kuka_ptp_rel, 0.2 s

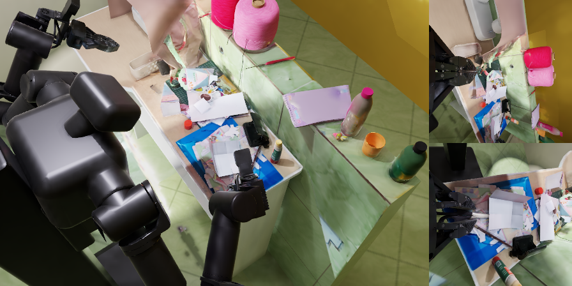R joints -7 -47 16 -135 5 64 67, 373 -166 46, 19 51 -84, 94 -34 0, 25. L joints 29 27 78 -150 18 74 -80, 268 444 246, 76 -32 -57, -38 -92 1, 0. Camera -37 -634 1265, 30 45 -84, 83 -56 0

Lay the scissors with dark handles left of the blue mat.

R: PTP_REL {A1 5.60, A2 -1.91, A3 -6.41, A4 -0.42, A5 -1.61, A6 -3.65, A7 0.94}
R: GRIP(0.0)
